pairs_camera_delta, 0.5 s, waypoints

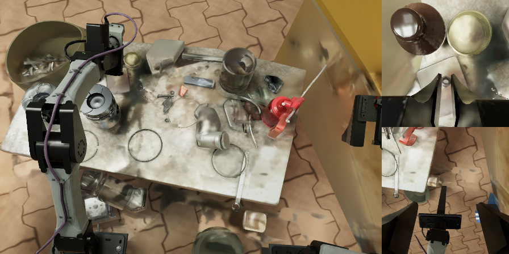R 385 21 623, -2 -9 100, 100 6 3, 87. L -250 -204 977, 8 -29 95, 99 16 -3, 13. Camera 888, 2 -36 -93

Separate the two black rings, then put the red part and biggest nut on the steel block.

R: position x=+0 y=+0 z=+0 | L: position x=-2 y=+5 z=+20 rotation rx=-1.2 ry=+0.8 rz=-0.1 grip=-13
